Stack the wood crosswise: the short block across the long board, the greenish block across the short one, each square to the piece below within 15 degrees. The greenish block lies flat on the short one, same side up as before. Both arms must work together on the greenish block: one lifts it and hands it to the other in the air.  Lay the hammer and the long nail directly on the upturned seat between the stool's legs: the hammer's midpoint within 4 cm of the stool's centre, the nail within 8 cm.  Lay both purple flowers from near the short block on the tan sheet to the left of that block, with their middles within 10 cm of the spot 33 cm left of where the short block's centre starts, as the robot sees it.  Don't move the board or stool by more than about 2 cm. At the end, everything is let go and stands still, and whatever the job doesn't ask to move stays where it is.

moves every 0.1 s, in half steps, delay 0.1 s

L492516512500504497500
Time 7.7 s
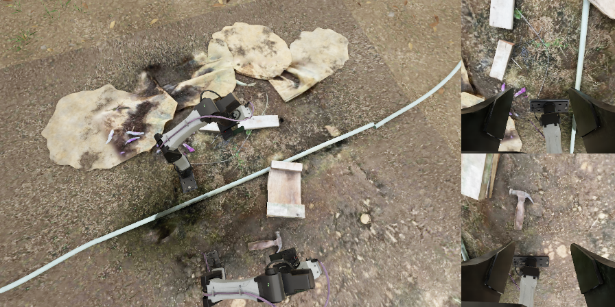C571 R553762219546588514532498405087 L499764369543589516533501406087

L483530526499508496500
L468554548499516490500
L462560562502524482500
L459570571503534473500
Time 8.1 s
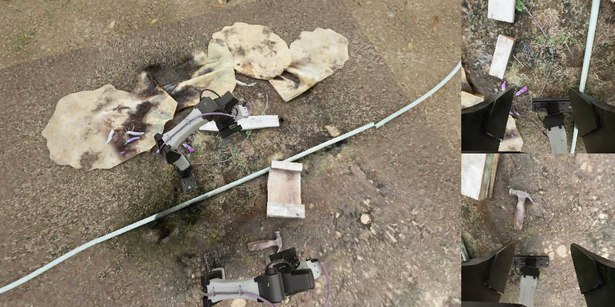C571 R553762219546588514532498405087 L494773374540591513533499406087

L464574579504544469500
L468580586504548466500
L472584588506552465500
L474592590504554466500
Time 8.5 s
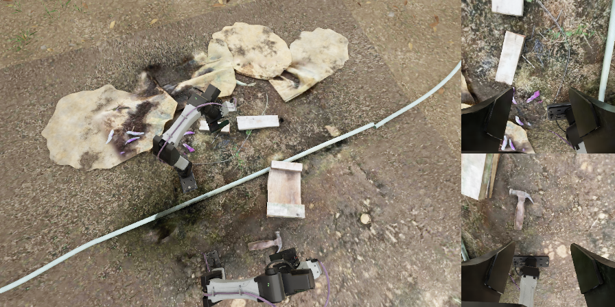C571 R553762219546588514532498405087 L482788388547588506525493403087

L474600590503554468500
L477602581503550470500
L483602570503546470500
L498600545503538473500
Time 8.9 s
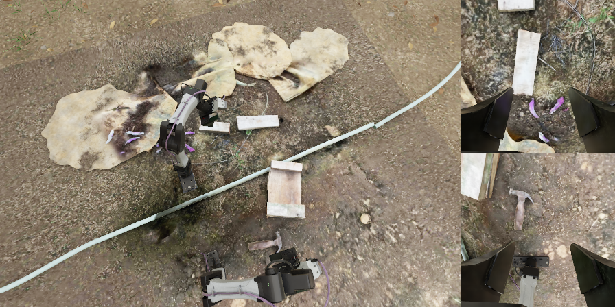C571 R553762219546588514532498405087 L474806404555583494506489401087

L509598527502528476500
L521584508504520480500
L527572503504512483500
L524542502503508486500
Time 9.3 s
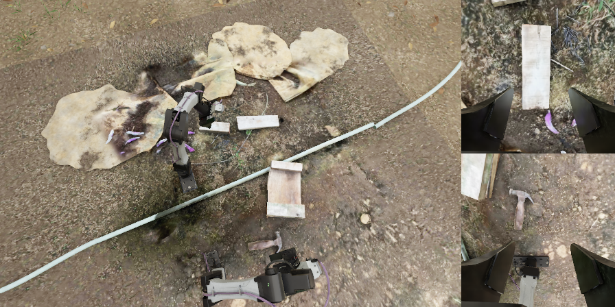C571 R553762219546588514532498405087 L473823409559580488493490401087

L521520499499506487500
L517504498498504489500
L515500489495504488500
L515500486493504490500
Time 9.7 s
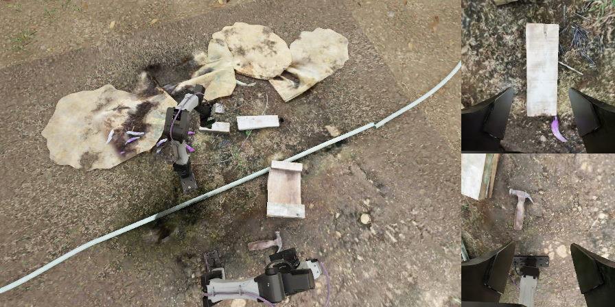C571 R553762219546588514532498405087 L473827411560579490492493401087

L513500485492504491500
L512500484492504491500
L512500484492502491500
L512500484492502491500
L512500481491502490500
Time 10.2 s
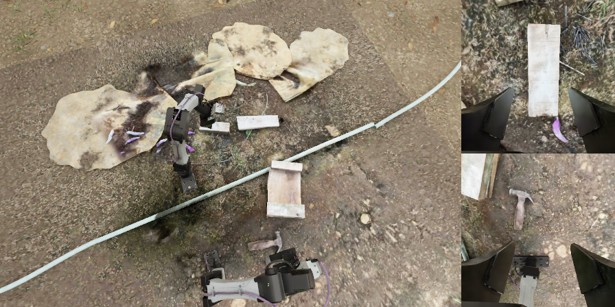C571 R553762219546588514532498405087 L474827411560579491492494400087

L512500481489502491500
L511500479489502491500
L512500478489504491500
L511500479489504491500
L511500479489504491500
L511500479489502491500
L512500478489502491500
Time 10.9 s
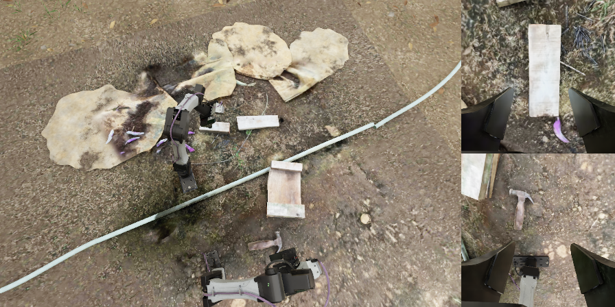C571 R553762219546588514532498405087 L474827411560579491492495400087

L512500478489502491500
L514500479489502491500
L511500479489502491500
L511500479489502491500
L511500479489502491500
L514500479489502491500
L512500478489502491500
L509500481490502493500
L506502480489502494500
L506502480490502495500
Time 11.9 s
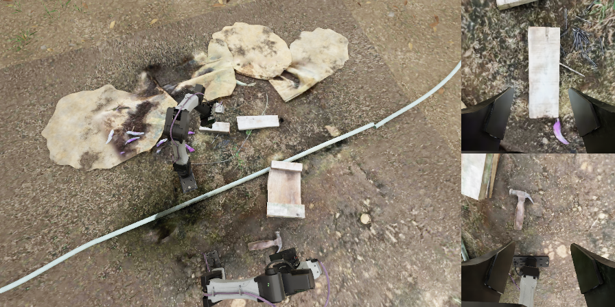C571 R553762219546588514532498405087 L474827411562578491492495401087

L506502480490502495500
L506502480490502495500
L505502482490502495500
L508522476490502495500
L511542471490502495500
L518562470490500495500
L526570476493500495500
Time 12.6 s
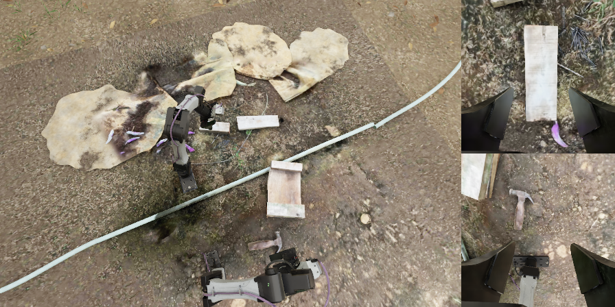C571 R553762219546588514532498405087 L474830409561578489491493401087

L530566488497500494500
L528562496499498493500
L523550501499498493500
L517542501497498494500
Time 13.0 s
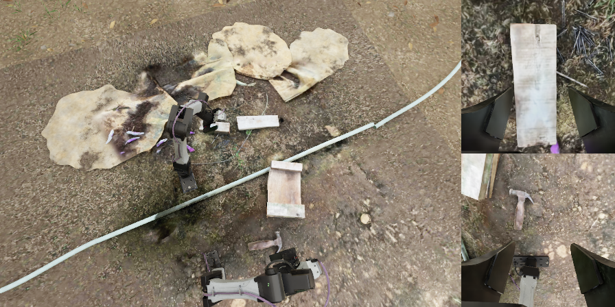C571 R553762219546588514532498405087 L477841406561578487490492401087

L513524499497498494500
L512512495497498494500
L509504489495500494460
L508502488493500495460
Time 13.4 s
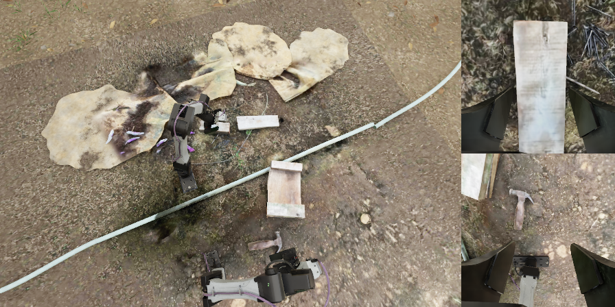C571 R553762219546588514532498405087 L478845408562578489491494401080

L508502485492500497460
L508502485493500495460
L506502486493500495460
L508502485493500495460
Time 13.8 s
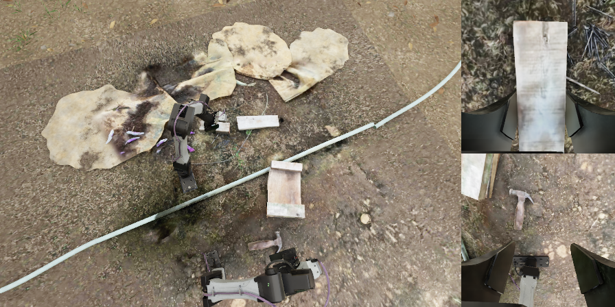C571 R553762219546588514532498405087 L478845408562578489491494401060

L508502485493500495490
L508502485493500495490
L506502486493500495490
L508502485493500495490
L506502486493500495490
L506502486493500495490
L506502486493500495490
L506502486493500495490
L506502486493500495490
L506502486493500495490
L506502486493500495490
L506502486493500495490
L506480486494500497490
L506460486494500497490
R499510520502504496500 L515426489493494495490
R498518540503508492500 L523394490493488495490
R497532576504514483500 L548356508500468497490
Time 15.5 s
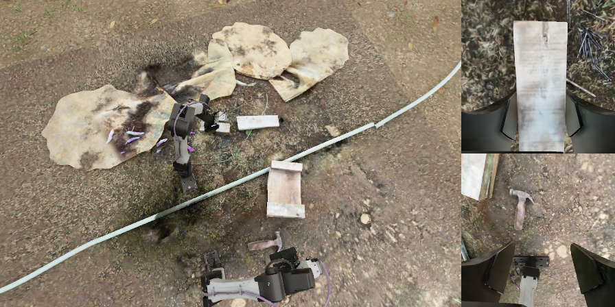C571 R553764221545588514533499406087 L479844405562577486492489401060

R497530598505522471500 L571328530509450498490
R502532618507532461500 L586348540509434498490
R515534625510542455500 L586384546508422500490
R524536630512550451500 L581428556508414503490
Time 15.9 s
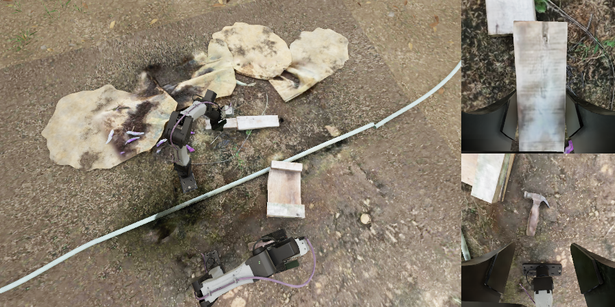C571 R548774239550586513533496406087 L490826403565576495510485402060

R530538630513554450500 L579450568514408503490
R533538630514556447500 L580454575518404502490
R534544632512556448500 L582452580524402500490
R535554623509552451500 L584452586526400498490
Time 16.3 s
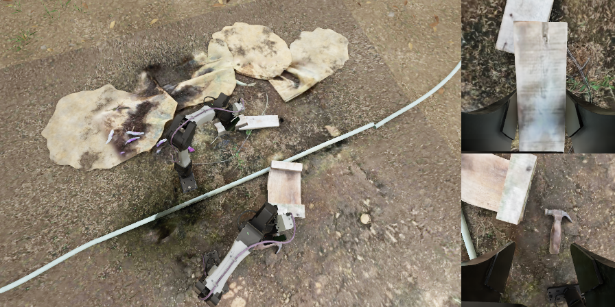C571 R546783263566574507519492402087 L504824403558580513543483411060

R531560613509548454500 L587452591527400497490
R534566578509542459500 L592450600528398496490
R537570552509534465500 L594442601531398493490
R539564521510526472500 L591436599533398491490
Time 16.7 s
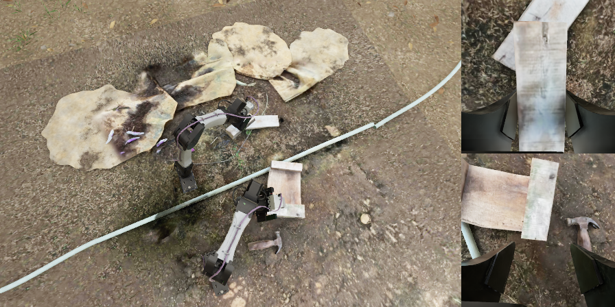C571 R548797282577563496502491400087 L518826405544584533573487433060

R535562506507518478500 L584438591531398493490
R525538501504512483500 L576444582527398497490
R520514501503510486500 L568450576527398500490
R516498499502508487500 L548478570525408501490
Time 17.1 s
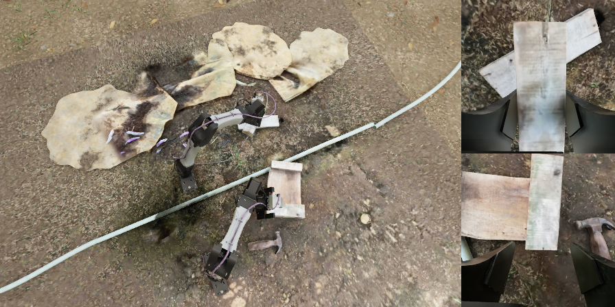C571 R551807284581558493495494400087 L536825412527582551594490466060

R513498493499508490500 L527504565525420504490
R512500489498508491500 L496524558522440507490
R509502486496506493500 L484528556522458507490
R508502488496506493500 L478498553525472504490
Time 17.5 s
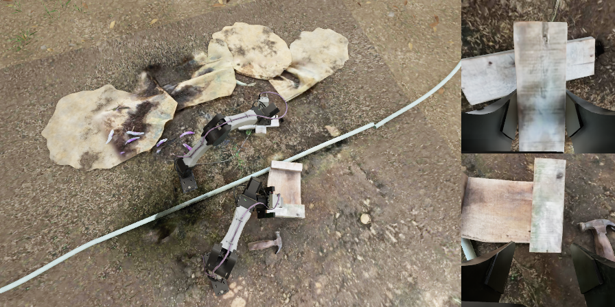C571 R552806285582557494495496400087 L545834414509582556600492495060

R506502486495506494500 L488466555528480498490
R506502486495506494500 L491452555528482498490
R508502485493506493500 L492452553528484498490
R506502486495506494500 L494450555528486498490
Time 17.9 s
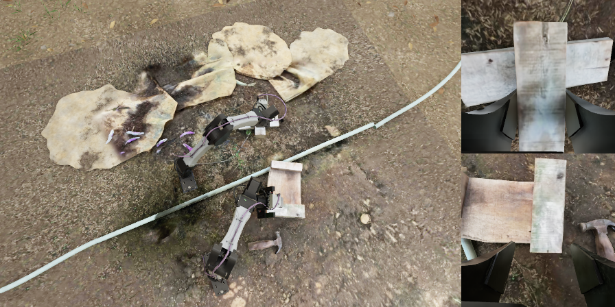C571 R552806285582557494495497400087 L544838414505583556600494499060

R506502486495506494500 L492450553528486498490
R508502485495506494500 L492450553528486498490
R508502485495506494500 L492450553528486498490
R506502486495506494500 L492450553528486498490
R506502486495506494500 L492450553530486500490
R506502486495506494500 L492452551527488500490
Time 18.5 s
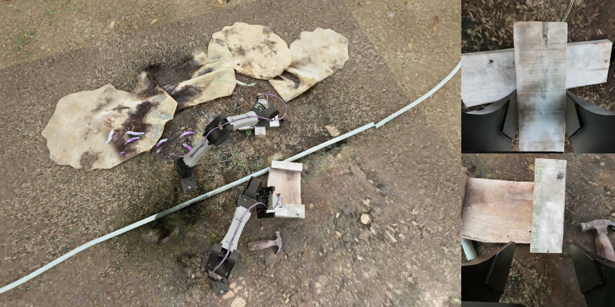C571 R552806285582557494495497400087 L543837415505582557600494500060

R506502486495506494500 L494456544524490500490
R506502486495506494500 L496458539521490499490
R506502486495506494500 L496458537520492498490
R506502486495506494500 L497458535520492498490
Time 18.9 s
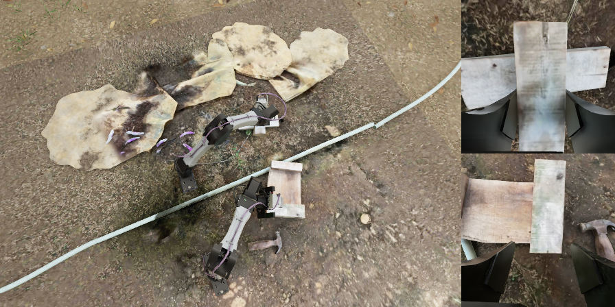C571 R552806285582556493494497400087 L543837416504580559600494501060

R503504489494504497500 L497458535518492499490
R502504493 L496460534518492499490
R500504494 L496460534518492499490
R499504496 L496460534518492499490
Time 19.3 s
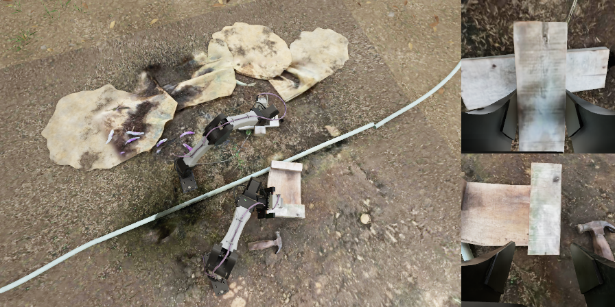C571 R552806284583555491492496400087 L543837417504580560600494501060

R500506497 L496460534518492499490
R500506494 L496460534518492499490
R500506494 L496460531518492499490
R499504496 L500462527514494498490
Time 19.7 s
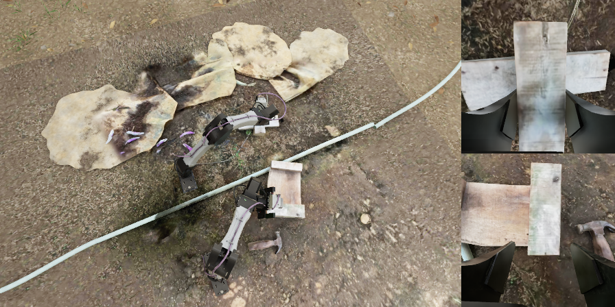C571 R553806284583555491492496400087 L542836418503579561600495503060

R499504496 L503466519511496498490
R499504496 L505470514509498498490
R499504496 L504474510509498498490
R499504496 L502476509506498497490
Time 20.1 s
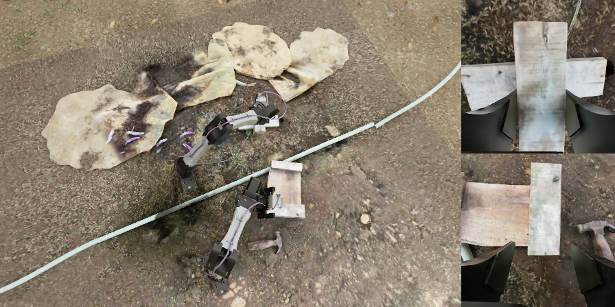C571 R553806284583555491492496400087 L542835420502577564600495504060

R500504494 L502478509506498497490
R500504494 L504484507506496497490
R500504494 L504490507506494497490
R499504496 L503496506506490497490
R499504496 L503502506506490497490
R499504496 L501504504506490500490
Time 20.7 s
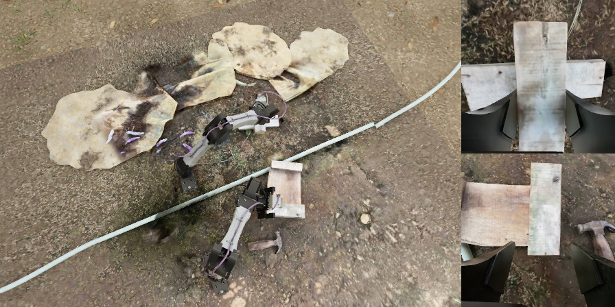C571 R553806284583555491492496400087 L542834420501576565600493506060

R499504496 L501512501504494502490
R499504496 L501520499503496503490
R499504496 L502526496
R500504494 L500534494
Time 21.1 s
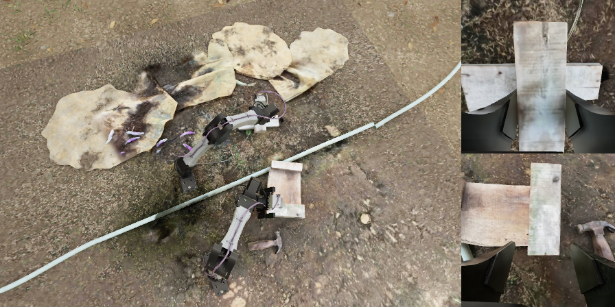C571 R553806284583555491492496400087 L542834421500576566599492509060

R499504496 L500540494
R499504496 L498546491
R499504496 L495552488501498507490
R499502496 L492556486500500508490
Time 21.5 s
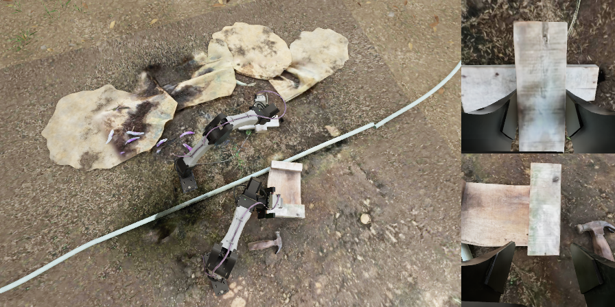C571 R553806284583555491492496400087 L543834422501575566599489510060

R499502496 L491558487500500508490
R499502496 L492558488498500510490
R499502496 L492552488500500508490
R499504496 L493550487500500508490
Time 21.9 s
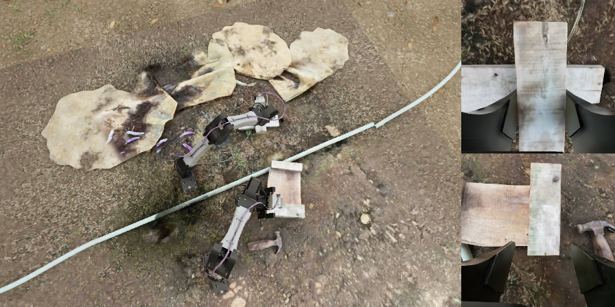C571 R553806284583555491492496400087 L543837421501575566599490510060

R499502496 L492550486500500508490
R499502496 L494552484500500508490
R500502497 L492556483500500508490
R500502497 L492558483498500510490
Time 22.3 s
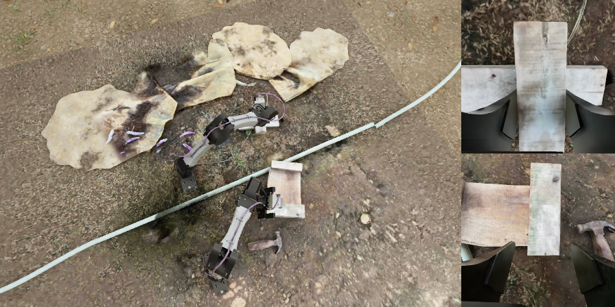C571 R553806284583555491492496400087 L543839422501574567599489510060

R499502496 L492562480497500508490
R497502497 L494568479497500508490
L500500500500500500490
hold
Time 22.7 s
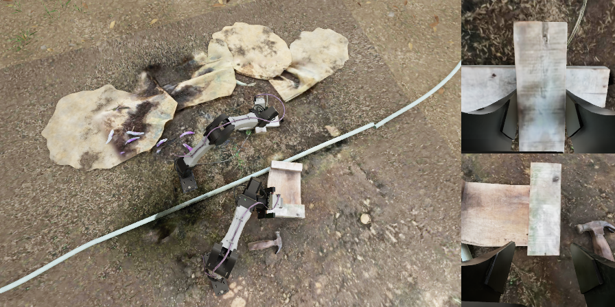C571 R553806284583555491492495400087 L543839422500573568599490510060

R499500496
R499502496 L505504493
R505522493 L505504493500502500528
R510542491497504500500 L505502493500502500528
R516562491 L503504494500502500525
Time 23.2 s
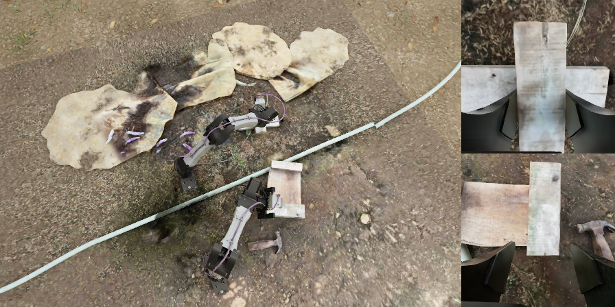C571 R552808284583555490492494400087 L544839422501573569599488510073

R526568495 L493508490497502506500
R530562500506502497500 L492486486495502507500
R531556507507502496500 L492464483497502506500
R524542514509498495500 L494434479497502506500
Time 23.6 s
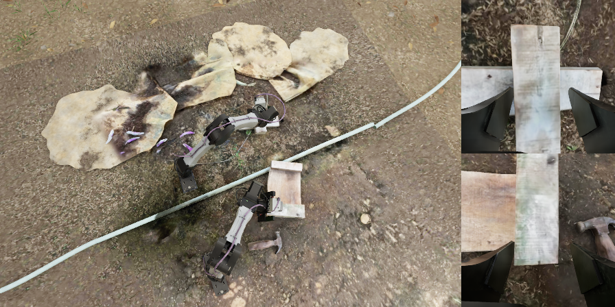C571 R554819280582555486489491401087 L545838422502572569599487510087

R515536516507496496500 L493408474497502506500
R511520515506496497500 L491392473
R509506513506498497500 L490388471
R508500512504498499460 L486426470495500507500
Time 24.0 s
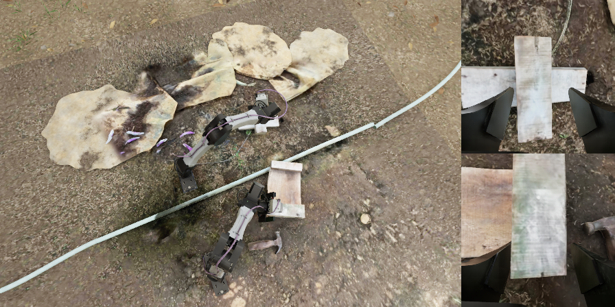C571 R556825281583555487489493401087 L546826422503572570598486511087

R507498507504498499460 L483464470494502511500
R505500506503498500460 L477496472494502514500
R505500512506498500460 L478504476495502513500
R507500513506498500460 L484500480495502510500
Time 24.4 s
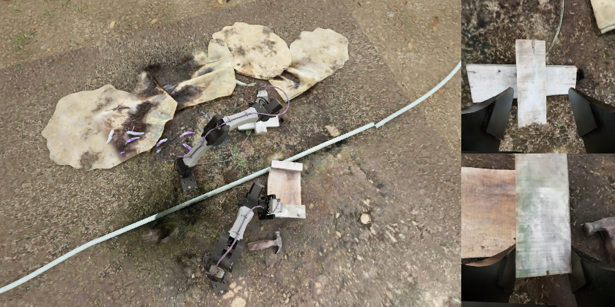C571 R556825281583554486489492401066 L546819421503572569598485511087

R505500512506498500460 L484500480495502510500
R505498512506498500490 L484500480495502510500
R505500512506496500490 L485500481497502508500
R505500512506496500490 L488498481497502508500
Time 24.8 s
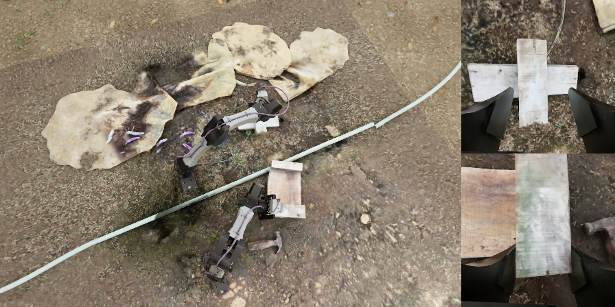C571 R556825281583554486489492401066 L545820421503572569598486511087

R505500512506498500490 L488498481497502508500
R505500512506498500490 L488498481497502508500
R507500513506498500490 L488498481497502508500
R507500513506498500490 L488498481497502508500
R507498513506498500490 L489498485497500506500
R505500512506498500490 L492494491
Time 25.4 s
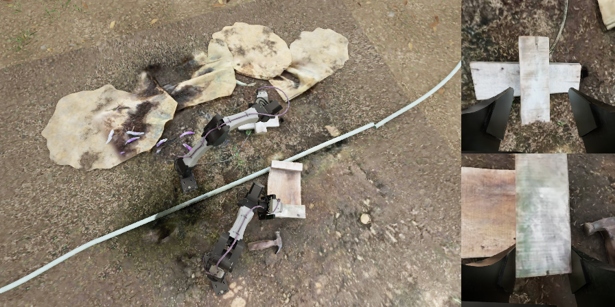C571 R556825281583554486489492401066 L545820420501573568599489510087

R505500512506496500490 L494494497
R505500512506498500490 L496492498
R505500512506498500490 L497490500
R505500512506498500490 L499490501
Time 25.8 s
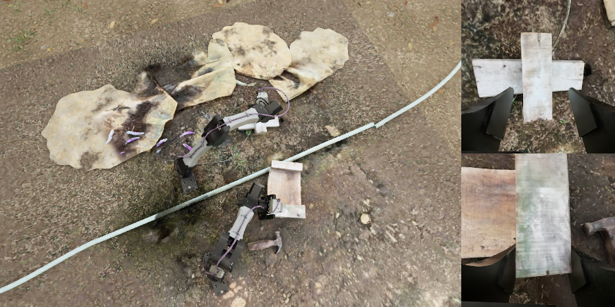C571 R556825281583554486489492401066 L544821419500574567599490511087

R505500512506498500490 L499490501
R505500512506498500490 L499490501
R507498513506496500490 L499490501
R505500512506498500490 L499490501
R505500512506498500490 L499490501
R505500512506498500490 L499490501
R505500512506498500490 L499490501
R505500512506498500490 L499490501
R505500512506498500490 L499490501
R505500512506496500490 L499492501
R505500512506496500490 L499496501
R505500512506498500490
R505500512506498500490
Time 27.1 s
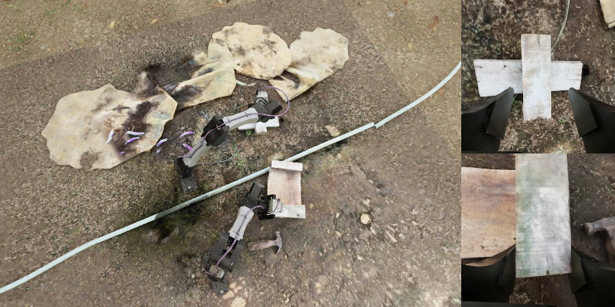C571 R556825281583554486489492401066 L544819419501573568599489511087

R505500512506498500490 L500504500
R505478512506498500490 L495498488501510501500
R505458512506498500490 L491494478503520503500
R504428513506492500490 L485482460503538503500
R502400514506486500490 L493472452504552502500
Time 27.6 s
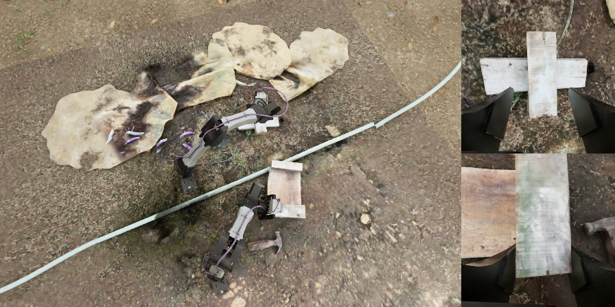C571 R556825281583555486489492401066 L540818416501574568599492508087

R495382515507464499490 L498466439504566499500
R486366521509444498490 L506464432506576497500
R479368525512430495490 L506468427504582499500
R480378537517422492490 L510468425504586499500
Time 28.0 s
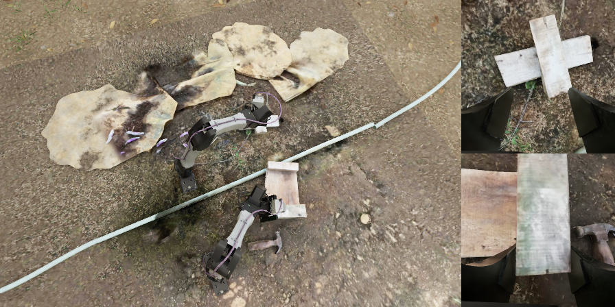C571 R555818279580559495503489401065 L533812407516572567598496481087

R483412540516418494460 L510468425504588496500
R483446540512416495460 L507472422504590496500
R481458539512414495460 L508472420506590497500
R500500500500500500490 L500500500500500500500
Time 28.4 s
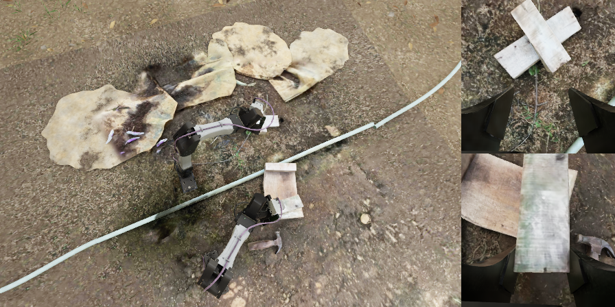C571 R551812280574563524537491408063 L528805396538572558585497447087

R500500500500500500490 L500500500500500500500
R507490502502508496490 L501514507499494501500
R505476509507498496490 L499526496497504506500
R504476510507498496490 L502524496496504504500
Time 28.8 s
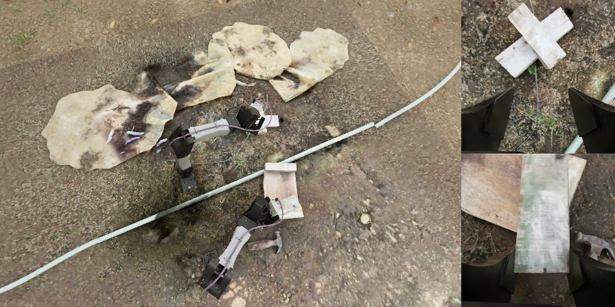C571 R550816278571566524540489409063 L528801395541570558583497445087

R504474510507498496490 L502524496496504504500
R502474511507498496490 L503524497
R502474511507498496490 L503522497
R502474511509498495490 L503522497
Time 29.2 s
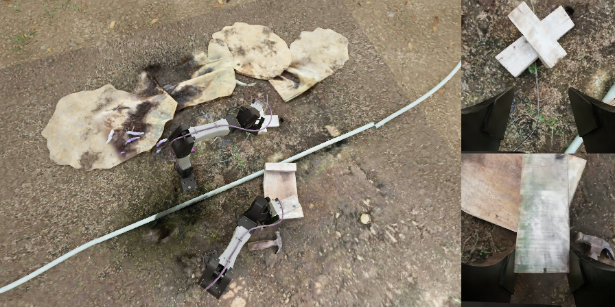C571 R550816278571566524540489409063 L528801394541570558583497445087

R502474511509496495490 L504522496
R502474511507496496490 L508526482496512504494
R502476511507498496490 L508530468496520504494
R502474511509498495490 L511536441493536507484
R502474511509498495490 L516538417491550508487
R502474511507498496490 L527536396490564507477
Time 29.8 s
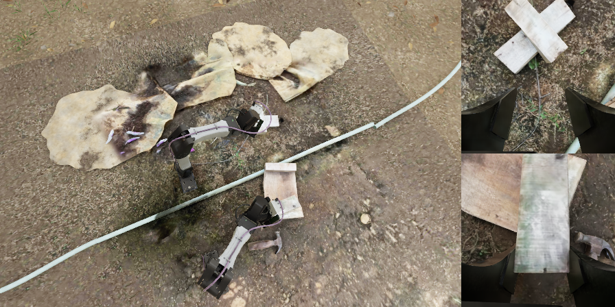C571 R550816278571566524540489409063 L527804390542572555580500440073

R502474511507498496490 L530538385487572507485
R502474511507498496490 L529542378487578507475
R502476511507496496490 L531542377488580508484
R502474511507496496490 L528542374488580508475
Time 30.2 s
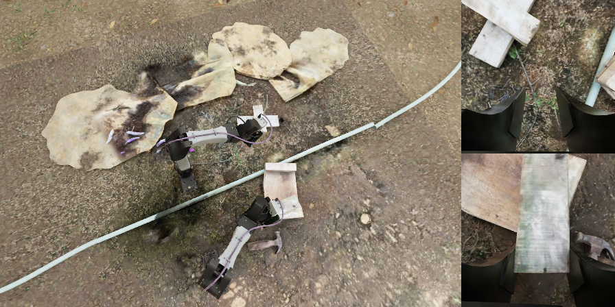C571 R550816278571566524540489409063 L528808375551577538559501419044

R502476511507498496490 L529540372490580509485
R502476511507498496490 L524542372490580509476
R502474511507498496490 L518546372491580511485
R502476511507498496490 L520570386491570514487
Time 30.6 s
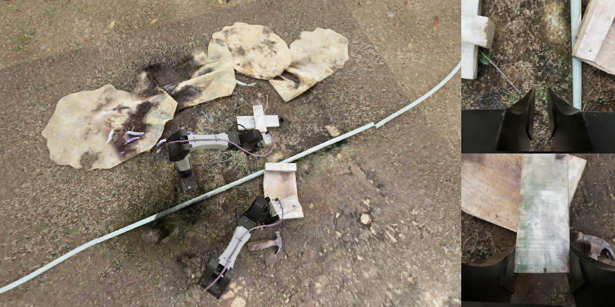C571 R550816278571566524540489409063 L532810357558579518527502404013

R502476511507498496490 L524594402492560515500
R502474511507498496490 L528610433491542514494
R502476511507498496490 L533612456491530508500
R502476511507498496490 L529580473491520502500
